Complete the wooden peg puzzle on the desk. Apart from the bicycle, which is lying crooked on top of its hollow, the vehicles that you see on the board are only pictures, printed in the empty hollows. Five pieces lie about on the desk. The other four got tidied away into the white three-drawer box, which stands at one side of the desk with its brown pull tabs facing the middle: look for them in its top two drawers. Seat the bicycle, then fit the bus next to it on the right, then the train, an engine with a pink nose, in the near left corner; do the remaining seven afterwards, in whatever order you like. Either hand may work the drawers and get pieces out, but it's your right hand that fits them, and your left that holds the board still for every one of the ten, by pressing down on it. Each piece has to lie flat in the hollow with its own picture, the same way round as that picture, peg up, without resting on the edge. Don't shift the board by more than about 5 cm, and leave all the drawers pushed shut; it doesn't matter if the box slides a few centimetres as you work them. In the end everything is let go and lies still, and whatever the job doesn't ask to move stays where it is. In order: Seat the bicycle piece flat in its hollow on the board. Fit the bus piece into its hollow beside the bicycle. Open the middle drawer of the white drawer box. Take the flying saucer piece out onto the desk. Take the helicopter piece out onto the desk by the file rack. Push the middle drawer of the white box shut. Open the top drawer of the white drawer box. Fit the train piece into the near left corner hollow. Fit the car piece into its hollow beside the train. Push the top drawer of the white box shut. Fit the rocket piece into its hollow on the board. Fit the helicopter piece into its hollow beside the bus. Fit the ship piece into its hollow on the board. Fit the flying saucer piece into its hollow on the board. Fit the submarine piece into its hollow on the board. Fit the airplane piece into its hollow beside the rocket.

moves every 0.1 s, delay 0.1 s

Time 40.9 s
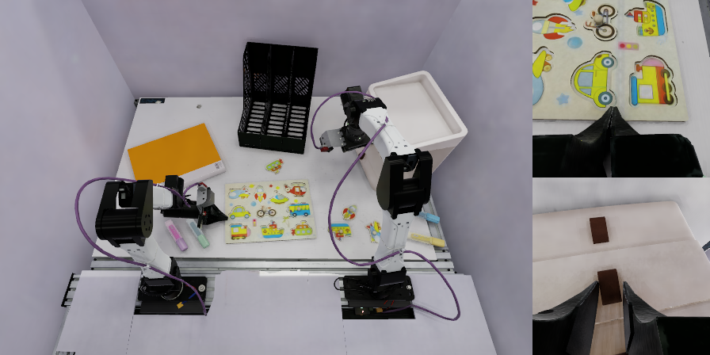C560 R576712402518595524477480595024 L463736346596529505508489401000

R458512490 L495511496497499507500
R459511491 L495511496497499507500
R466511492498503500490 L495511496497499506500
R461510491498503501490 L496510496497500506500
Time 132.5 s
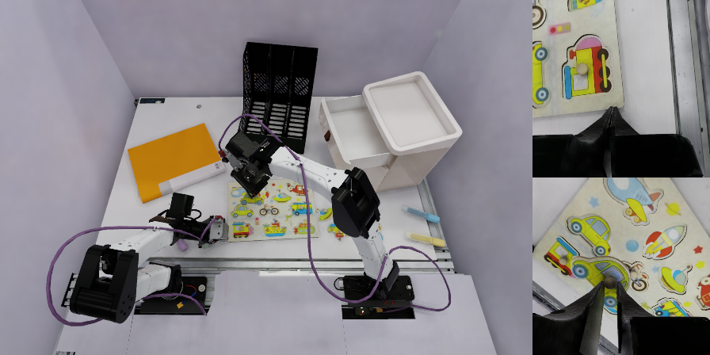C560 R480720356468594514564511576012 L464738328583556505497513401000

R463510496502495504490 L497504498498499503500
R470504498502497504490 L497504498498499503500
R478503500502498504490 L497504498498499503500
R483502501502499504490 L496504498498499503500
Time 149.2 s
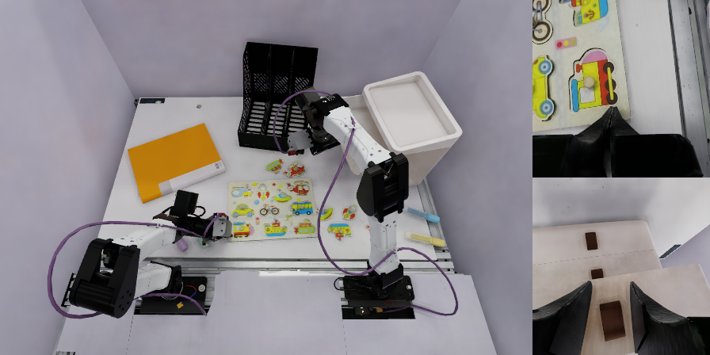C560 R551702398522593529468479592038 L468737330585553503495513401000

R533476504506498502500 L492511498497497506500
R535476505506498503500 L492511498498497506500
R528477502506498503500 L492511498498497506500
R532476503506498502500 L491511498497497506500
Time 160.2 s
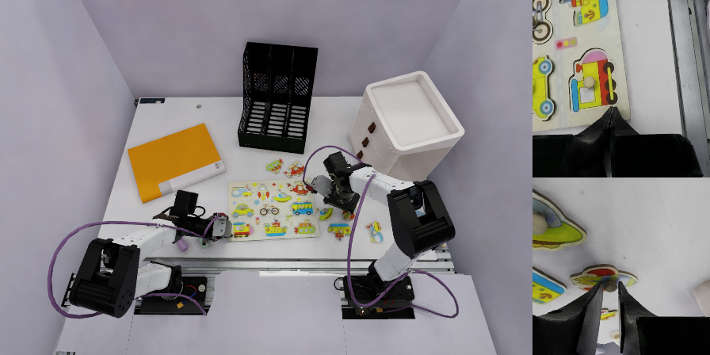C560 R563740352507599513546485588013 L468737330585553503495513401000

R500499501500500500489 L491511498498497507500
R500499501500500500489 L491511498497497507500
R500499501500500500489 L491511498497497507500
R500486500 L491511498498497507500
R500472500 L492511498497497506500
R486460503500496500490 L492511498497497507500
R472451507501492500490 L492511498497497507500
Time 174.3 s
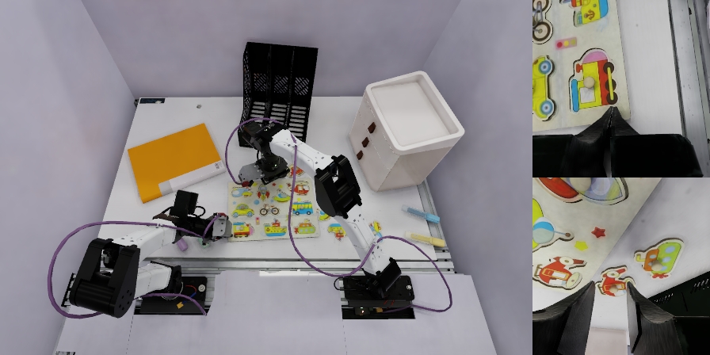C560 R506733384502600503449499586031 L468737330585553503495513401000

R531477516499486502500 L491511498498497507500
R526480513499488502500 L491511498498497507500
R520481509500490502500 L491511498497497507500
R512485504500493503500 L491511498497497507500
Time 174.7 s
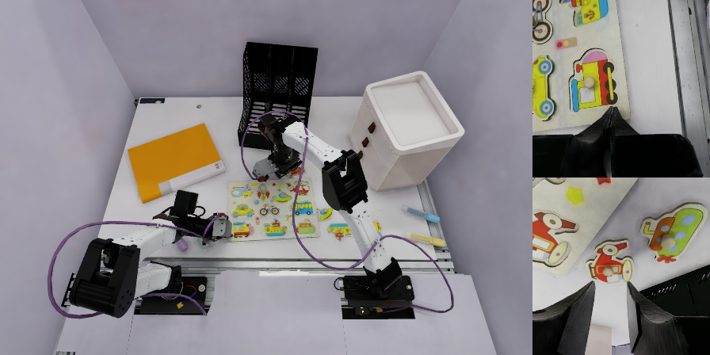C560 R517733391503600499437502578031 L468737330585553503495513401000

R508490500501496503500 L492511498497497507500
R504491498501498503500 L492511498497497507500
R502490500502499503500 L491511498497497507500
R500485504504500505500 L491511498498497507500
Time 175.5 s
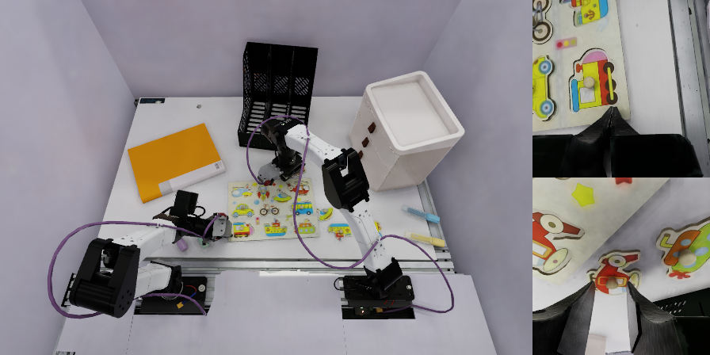C560 R519739391504600497433505574031 L468737330585553503495513401000

R502481502503501504500 L491511498497497507500
R502479502503501504500 L492511498497497507500
R502479502502501504500 L492511498497497507500
R502478501502501503500 L491511498497497507500
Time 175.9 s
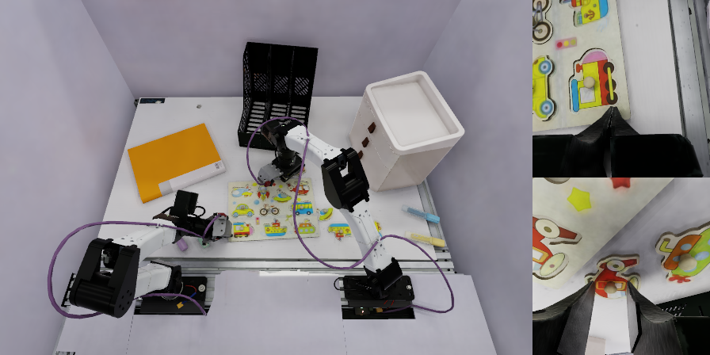C560 R519740391504600497433505574031 L468737330585553503495513401000

R502478502502501503500 L491511498498497507500
R502478502503501503500 L491511498498497507500
R501479503503501503500 L491511498497497507500
R501483501502501502500 L491511498497497507500
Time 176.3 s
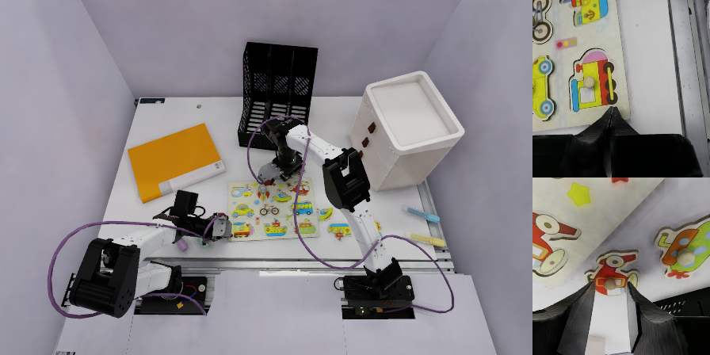C560 R519738392502600498434503575031 L468737330585553503495513401000

R501492499 L492511498497497507500
R501501497 L492511498498497507500
R501505498 L491511498497497507500
R500505499 L491511498498497507500
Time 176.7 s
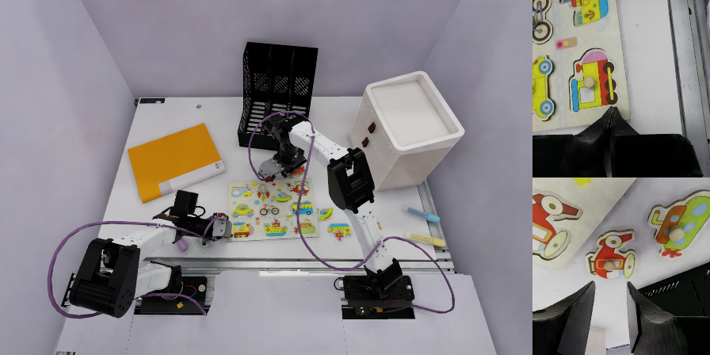C560 R520733392500600500434500575031 L468737330585553503495513401000

R499505500 L491511498498497507500
R499505501 L492511498497497507500
R499505501 L491511498497497507500
R499505501 L491511498497497507500
R499505501 L491511498498497507500
R499505501 L492511498497497507500
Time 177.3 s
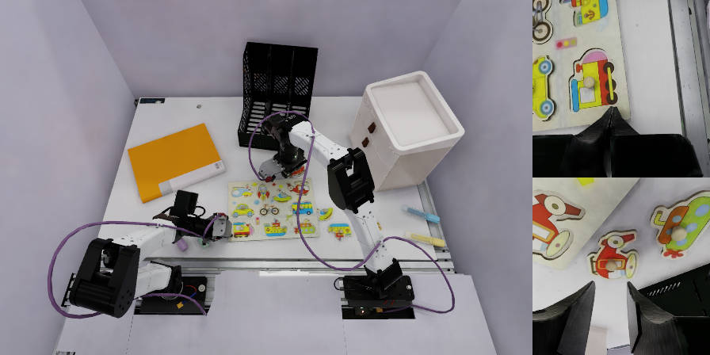C560 R520733392500600500434500575031 L468737330585553503495513401000

R499505500 L492511498497497507500
R500503500 L491511498497497507500
L491511498498497507500
L491511498498497507500
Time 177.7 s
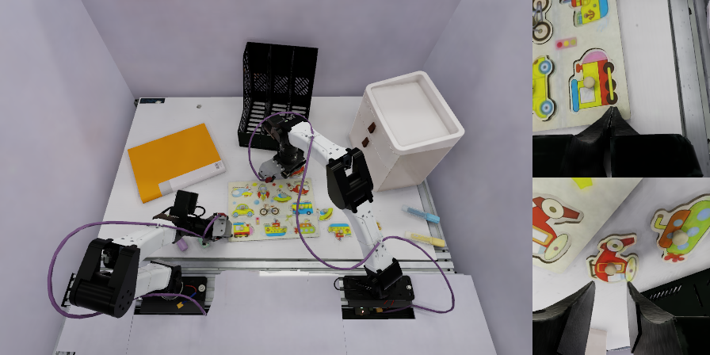C560 R520735392501600499434501575031 L468737330585553503495513401000

L492511498497497507500
R501505501 L491511498497497507500
R502511501 L491511498497497507500
R502515501 L491511498498497507500
R503519500 L492511498498497507500
R503519499 L492511498497497507500
R503518499 L491511498497497507500
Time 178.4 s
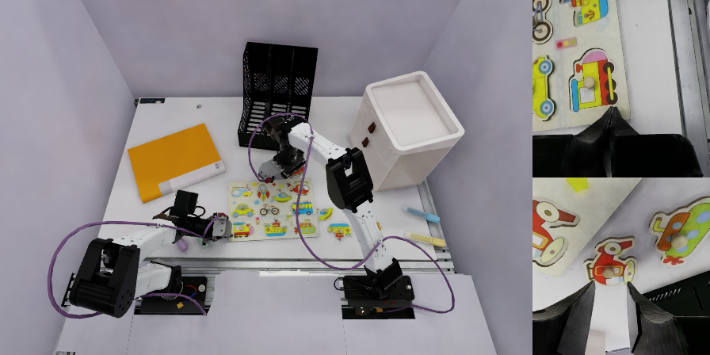C560 R519736392501600500434500575031 L468737330585553503495513401000

R503514499 L491511498498497507500
R504512498 L491511498498497507500
R504510497 L491511498497497507500
R505510497 L491511498497497507500
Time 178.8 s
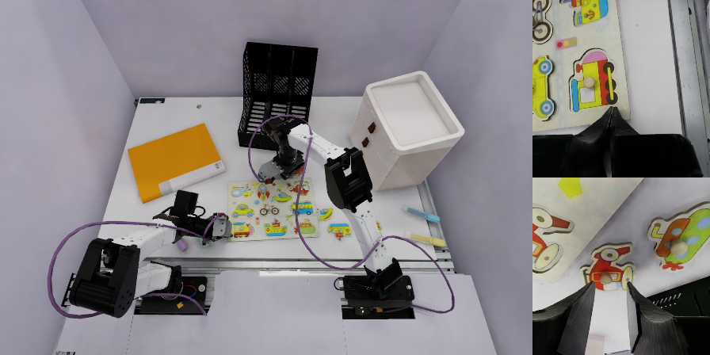C560 R519738393500600500434500575031 L468737330585553503495513401000

R505510496499500499493 L492511498498497507500
R505509497499500499493 L491511498497497507500
R504507497499500499495 L491511498497497507500
L491511498498497507500
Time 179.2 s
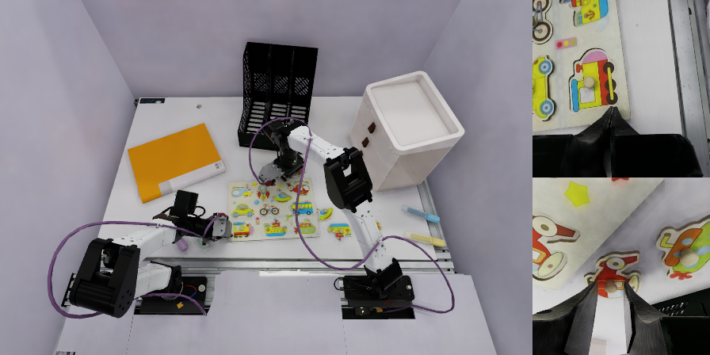C560 R520740391501600499434502575025 L468737330585553503495513401000

L492511498497497507500
L492511498497497507500
L491511498497497507500
L491511498498497507500
L491511498498497507500
L491511498497497507500
L491511498497497507500
R501500501501500500475 L491511498497497507500
R501500501501500500475 L492511498497497507500
R503500499500500500484 L492511498497497507500
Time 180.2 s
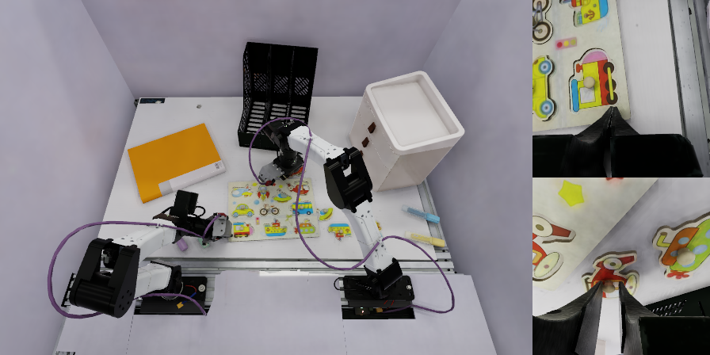C560 R520740392501600500434500575016 L468737330585553503495513401000

R503500498499500500489 L492511498497497507500
R503500498499500500489 L491511498498497507500
R503500498499500499489 L491511498498497507500
R503488498 L491511498498497507500
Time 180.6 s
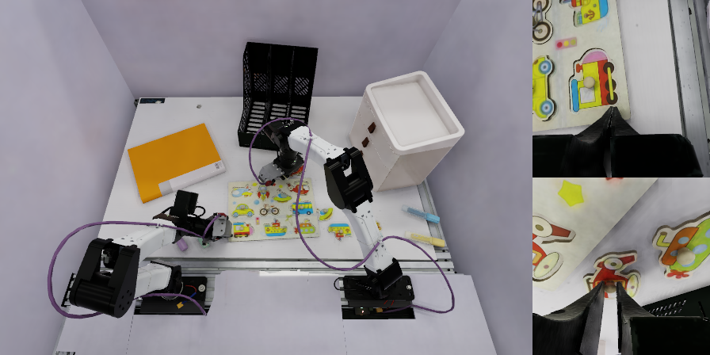C560 R520740392500600500434500575012 L468737330585553503495513401000

R503476498 L491511498497497507500
R503464498 L491511498497497507500
R502453500 L491511498497497507500
R500456495501506501490 L491511498497497507500
R501464486500513501490 L492511498497497507500
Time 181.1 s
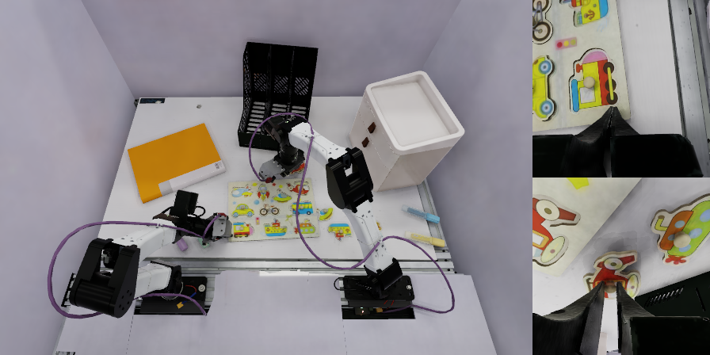C560 R520735393501600500434500575012 L468737330585553503495513401000

R502474477499520500490 L492511498497497507500
R500475474500524501490 L491511498498497507500
R499475473501526501490 L491511498498497507500
R497476473502527502490 L491511498498497507500
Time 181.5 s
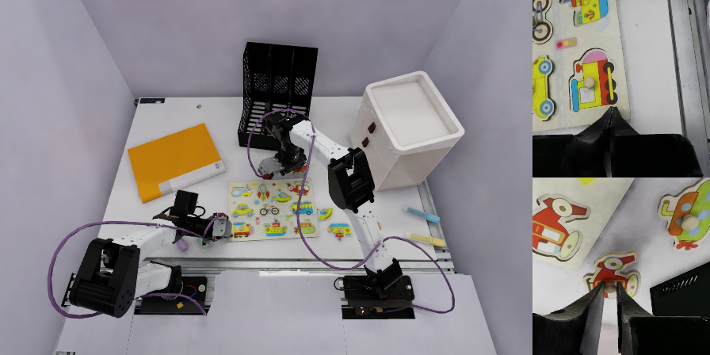C560 R522732389502600498448503585012 L468737330585553503495513401000

R493478474503527502490 L492511498497497507500
R493479474503527503490 L491511498497497507500
R492482476504527503490 L491511498497497507500
R492484477504528503490 L491511498498497507500
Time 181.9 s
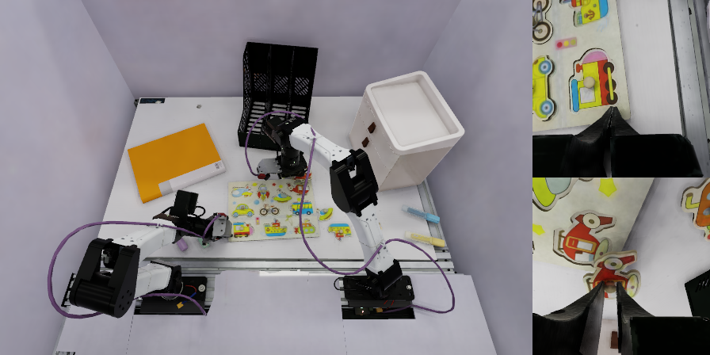C560 R523731382504600496467505594012 L468737330585553503495513401000

R490490483505523503490 L491511498497497507500
R489494488505518504490 L491511498497497507500
R489497492505512504490 L492511498497497507500
R490495496505509504490 L492511498497497507500
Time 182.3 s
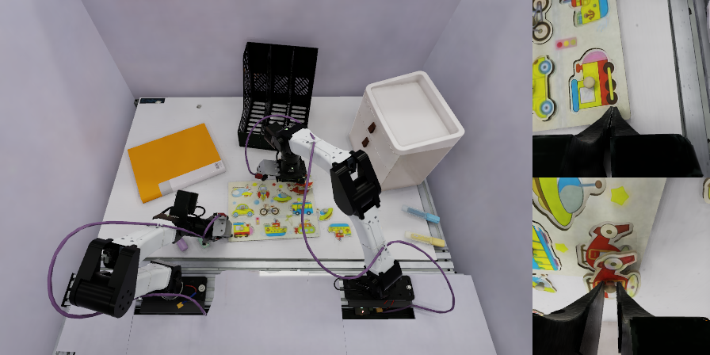C560 R524734375504600495490506599012 L468737330585553503495513401000

R488492498505507504490 L491511498497497507500
R487488499506505504490 L491511498498497507500
R488489499505503504490 L491511498498497507500
R489491499504502503490 L492511498497497507500
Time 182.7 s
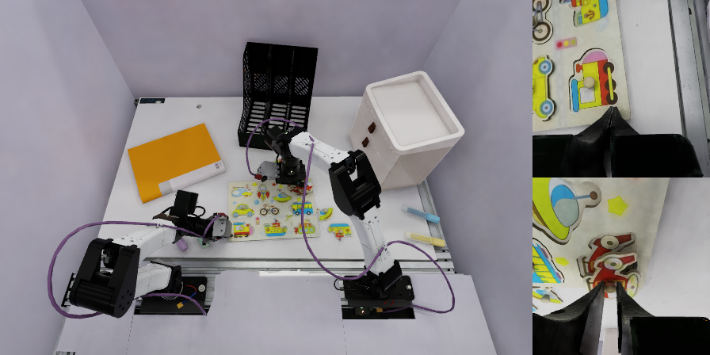C560 R523737374504600495496505600012 L468737330585553503495513401000

R489491500504501503490 L491511498497497507500
R489489501504501503490 L491511498497497507500
R490489500504500503490 L491511498497497507500
R491488499503500503490 L492511498497497507500
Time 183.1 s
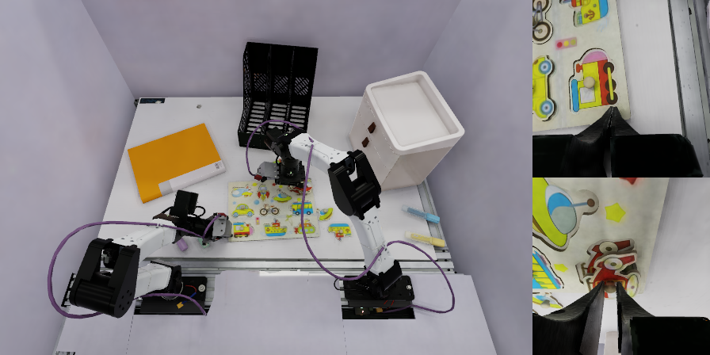C560 R523738375503600496498504600012 L468737330585553503495513401000

R491488498503500503490 L491511498497497507500
R491487498503500503490 L492511498497497507500
R491487498503500503490 L491511498497497507500
R492487499503500502490 L491511498497497507500
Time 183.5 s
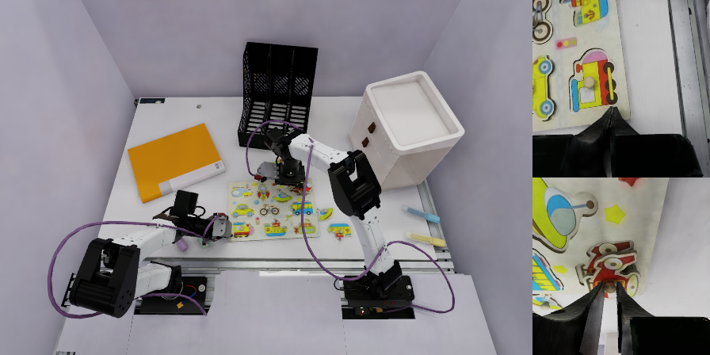C560 R523738374503600497498503600012 L468737330585553503495513401000

R493488500503500502490 L491511498498497507500
R496492501 L492511498497497507500
R499496501 L491511498497497507500
L491511498497497507500
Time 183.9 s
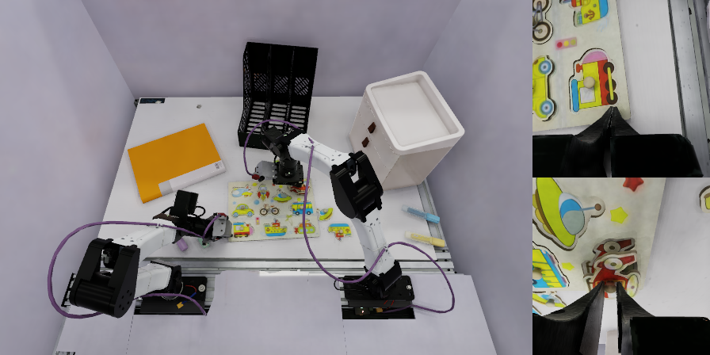C560 R521735374501600499497501600012 L468737330585553503495513401000

L491511498498497507500
L492511498497497507500
R499502500500502500490 L492511498497497507500
R498505498500505500490 L491511498497497507500
R498506498500504500490 L491511498498497507500
R498508499 L491511498498497507500
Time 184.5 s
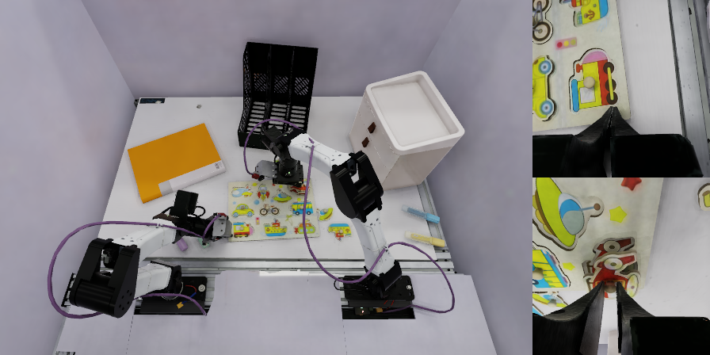C560 R521735374501600500500500600012 L468737330585553503495513401000

R499509499 L492511498497497507500
R499510498 L491511498497497507500
R500510497 L491511498497497507500
R501510496 L491511498497497507500
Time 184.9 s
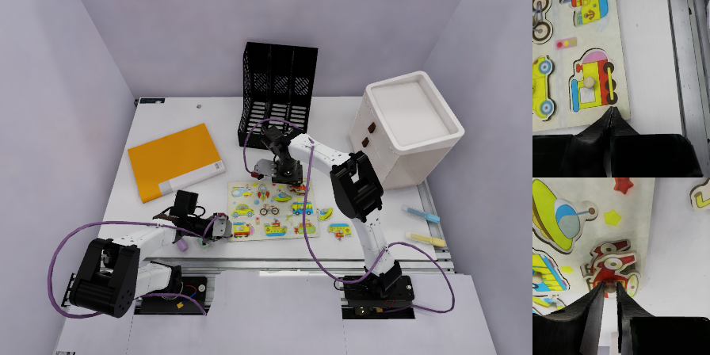C560 R520735374500600501502499600012 L468737330585553503495513401000

R501509496 L492511498497497507500
R501509496 L492511498497497507500
R501508497 L492511498498497507500
R501508497 L491511498498497507500
R501508497 L491511498498497507500
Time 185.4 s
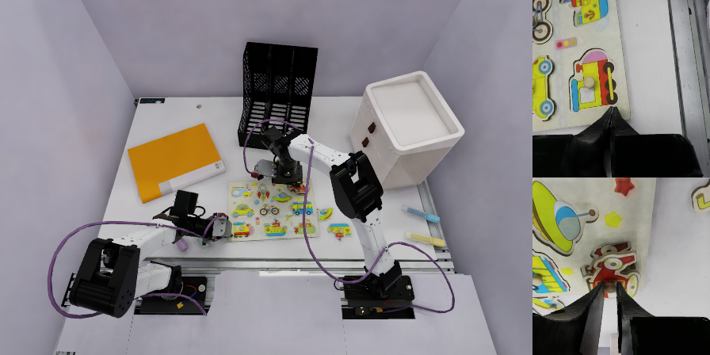C560 R520736374500600501502499600012 L468737330585553503495513401000

R501507498 L491511498498497507500
R501506498 L491511498497497507500
R501505499 L491511498497497507500
R501505499 L491511498497497507500
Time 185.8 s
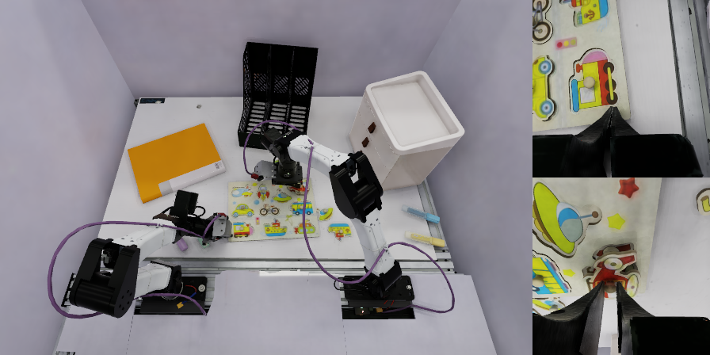C560 R520736374500600501501499600012 L468737330585553503495513401000

R501505499 L492511498498497507500
R501504499 L491511498497497507500
R501504499 L491511498497497507500
R501502500 L491511498498497507500
L492511498497497507500
L492511498497497507500
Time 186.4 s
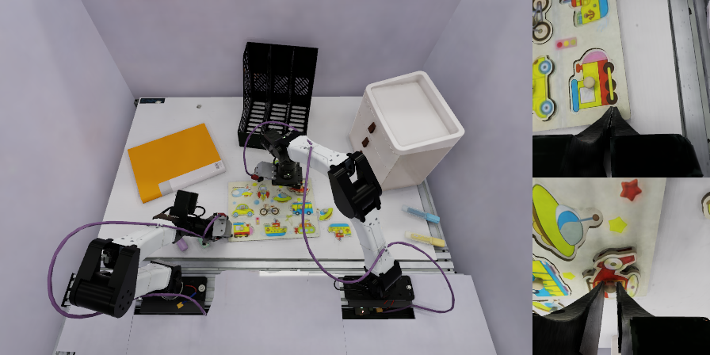C560 R520738374501600500501500600012 L468737330585553503495513401000

L491511498497497507500
R501504499499500499490 L491511498498497507500
R502507499 L491511498498497507500
R502510498498500498490 L491511498497497507500
R502510498497500498490 L491511498497497507500
R502509499 L491511498497497507500
R502508498 L492511498497497507500
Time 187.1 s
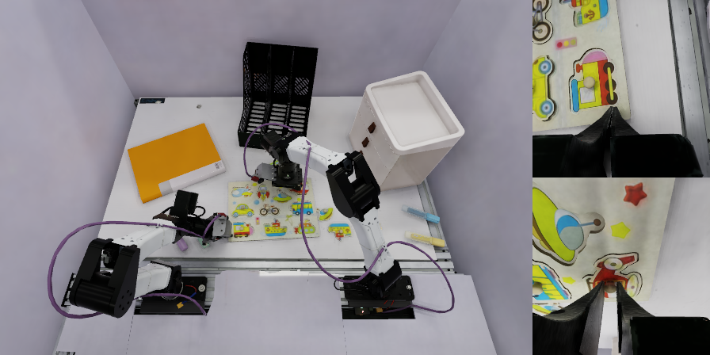C560 R520739373502600498501502600012 L468737330585553503495513401000

R502509498498500498490 L492511498497497507500
R501507499 L491511498497497507500
R501505499499500499490 L491511498498497507500
R501505499 L491511498498497507500
R501505499 L491511498497497507500
R501505499 L492511498497497507500
R501505499 L492511498497497507500
R501505499 L491511498497497507500
R501505499 L491511498498497507500
R501505499 L491511498498497507500
R501505499 L491511498497497507500
R501505499499500499524 L491511498497497507500
R501505499499500499524 L492511498497497507500
R501504499499500499522 L492511498497497507500
R500505505 L491511498497497507500
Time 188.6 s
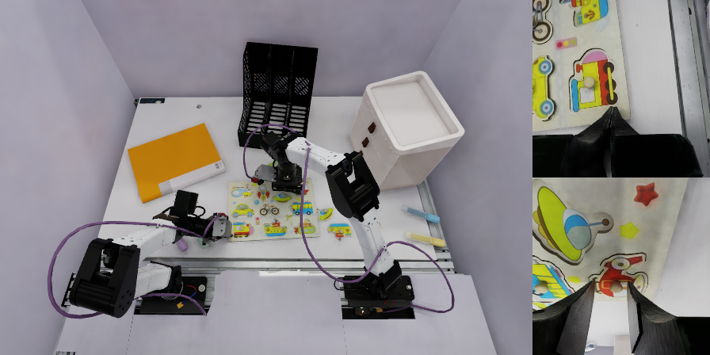C560 R521740372503600497501503600033 L468737330585553503495513401000

R500504506 L491511498498497507500
R500504506 L491511498498497507500
R500504506 L492511498497497507500
R500492505 L491511498497497507500
R500480505 L491511498497497507500
R500469505 L491511498498497507500
R500457506 L492511498497497507500
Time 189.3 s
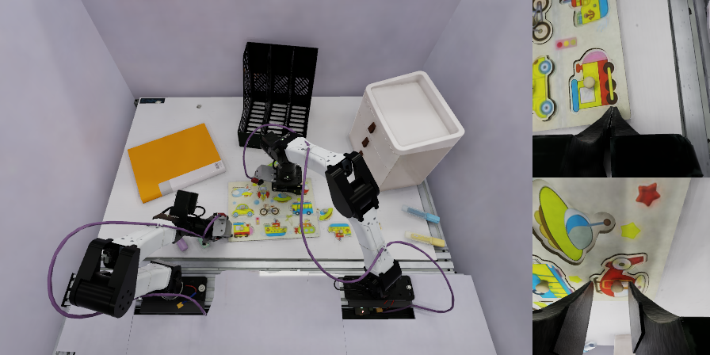C560 R521739371503600496501504600034 L468737330585553503495513401000

R512448491502495501500 L491511498497497507500
R524443474501489501500 L491511498497497507500
R534451462501485501500 L491511498498497507500
R535455460503482503500 L492511498497497507500
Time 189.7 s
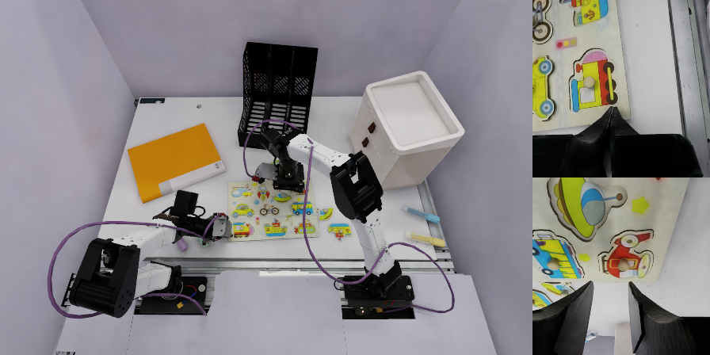C560 R523732368505600495498505600035 L468737330585553503495513401000

R528467468505482504500 L492511498497497507500
R526480470505482504496 L491511498497497507500
R523487473505481504500 L491511498498497507500
R521489475505482505500 L491511498498497507500
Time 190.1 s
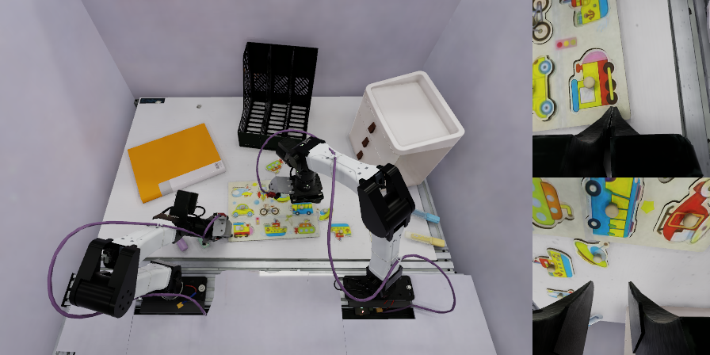C560 R534725356506600494486507599034 L468737330585553503495513401000

R520487476506481505500 L491511498497497507500
R520488476507481506500 L491511498497497507500
R519489475506482505500 L491511498497497507500
R521492474505481505500 L491511498497497507500
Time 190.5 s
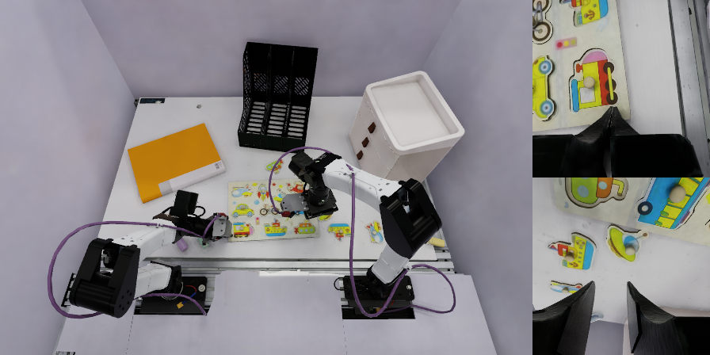C560 R543726344505600494470507595031 L468737330585553503495513401000

R519494476505482505500 L492511498497497507500
R519497477505483504500 L492511498497497507500
R512495484504486504500 L491511498497497507500
R506500492504489504495 L491511498498497507500
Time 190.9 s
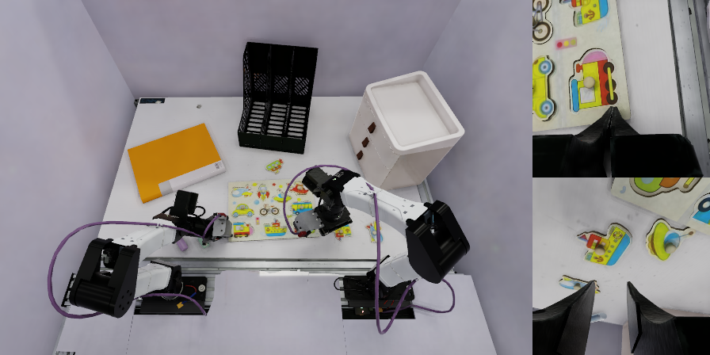C560 R550726335504600496458506591031 L468737330585553503495513401000

R502505497504492504495 L491511498498497507500
R501509497503493503500 L491511498497497507500
R500507499503494503500 L491511498497497507500
R497503502504495504500 L491511498497497507500
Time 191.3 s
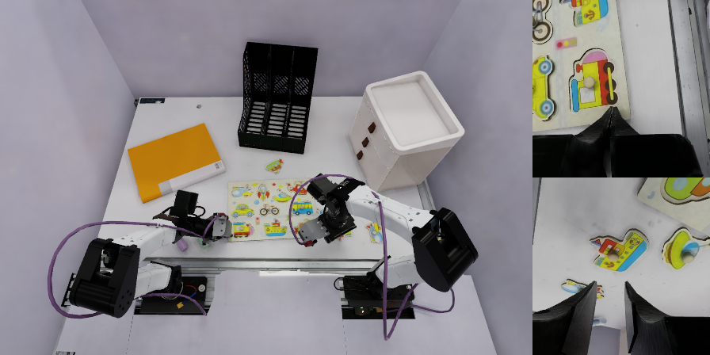C560 R553730331504600496452506587027 L468737330585553503495513401000

R497502503505496504500 L492511498497497507500
R498502502504496504500 L491511498497497507500
R498502501504496504500 L491511498497497507500
R498501501504496504500 L491511498498497507500
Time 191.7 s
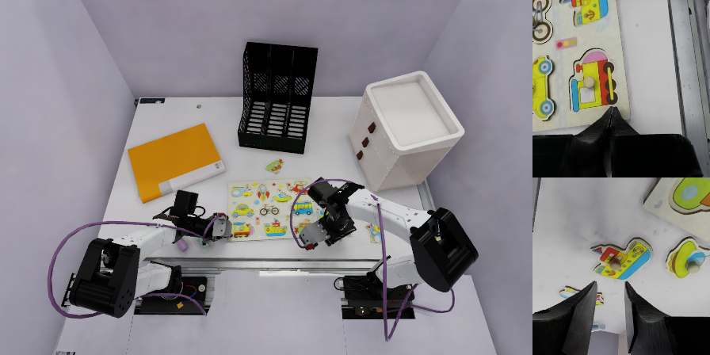C560 R554733331504600496450505587027 L468737330585553503495513401000

R497498502504496504500 L492511498497497507500
R496495503504496504500 L491511498497497507500
R496493504504497504500 L491511498497497507500
R496493504503497503500 L491511498497497507500
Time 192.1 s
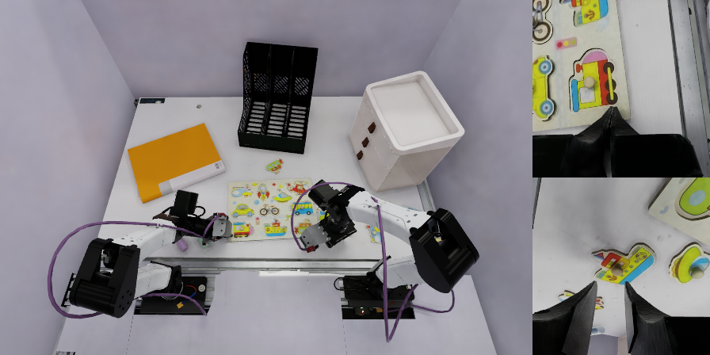C560 R554735330503600497449505586027 L468737330585553503495513401000

R497493503503497503500 L492511498497497507500
R497494502503497503500 L492511498497497507500
R497494502503498503500 L491511498497497507500
R498496501 L491511498498497507500
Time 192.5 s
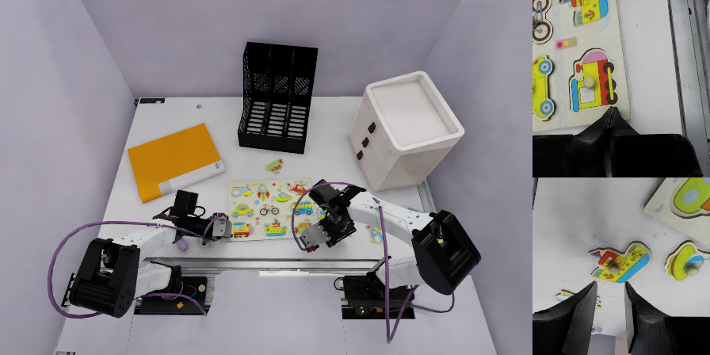C560 R554734331502600499448502585027 L468737330585553503495513401000

L491511498498497507500
L491511498497497507500
L491511498497497507500
L492511498497497507500
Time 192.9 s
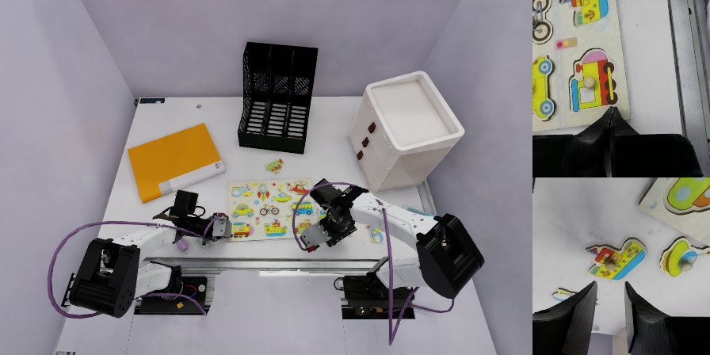C560 R553733331500600501447500585027 L468737330585553503495513401000

L491511498497497507500
R501509500 L492511498497497507500
R502516502 L491511498497497507500
R501519502 L491511498497497507500
R500518504 L491511498497497507500
R498513505 L492511498497497507500
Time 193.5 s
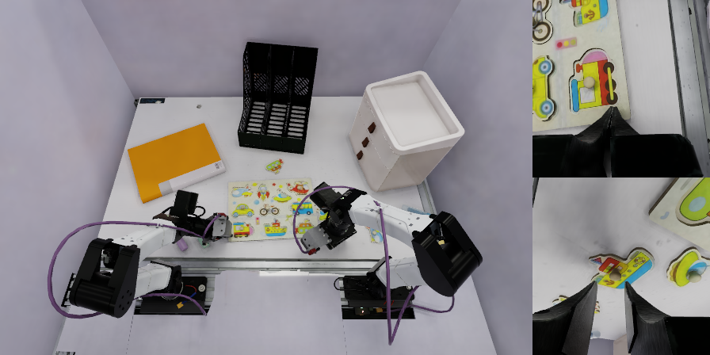C560 R554737331501600499447501584027 L468737330585553503495513401000

R498510505 L492511498497497507500
R499506504 L491511498497497507500
R500504503 L491511498498497507500
R501503503 L491511498498497507500
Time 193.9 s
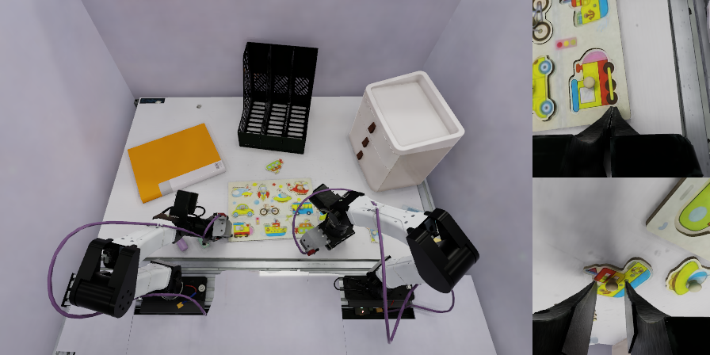C560 R554739331500600500446500584027 L468737330585553503495513401000

R501503502 L492511498497497507500
R501503501 L491511498497497507500
R502502501 L491511498497497507500
R502502500 L491511498497497507500
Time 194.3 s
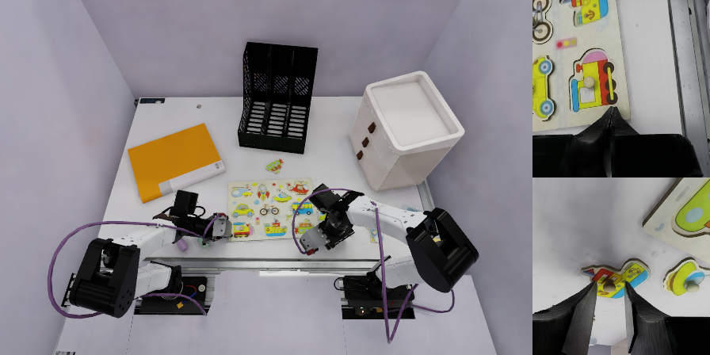C560 R553740332500600501446499584027 L468737330585553503495513401000

L492511498497497507500
L491511498497497507500
R501500501499500500494 L491511498497497507500
R501500501499500500494 L491511498497497507500
L491511498497497507500
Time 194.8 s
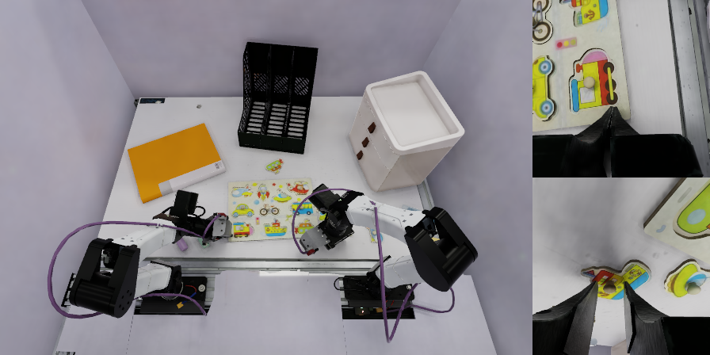C560 R553740332500600500446500584024 L468737330585553503495513401000

L491511498497497507500
L492511498497497507500
L491511498497497507500
R500500499500500499478 L492511498497497507500
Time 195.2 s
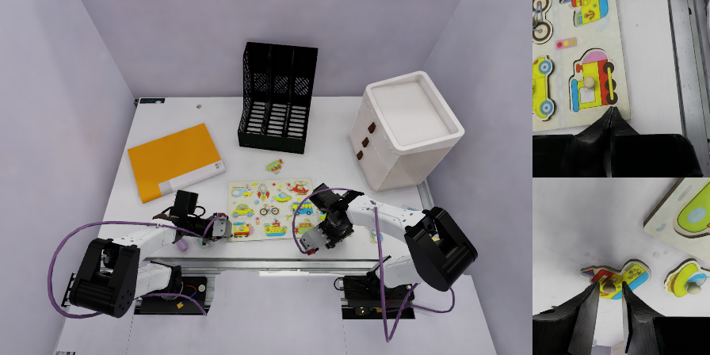C560 R554740332500600500446500584022 L468737330585553503495513401000

R500500500500500499478 L491511498497497507500
R500500499499500500487 L491511498497497507500
R500500499500500500489 L491511498497497507500
R500500499500500500489 L491511498497497507500
